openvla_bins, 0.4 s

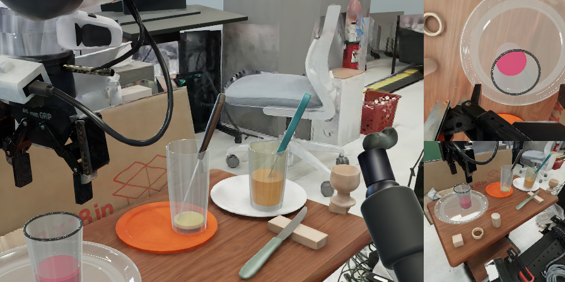R -183 61 665, 1 94 35, -88 -16 45, 88. Camera 434, 0 -94 -35

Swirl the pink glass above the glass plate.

127 130 127 128 128 128 255
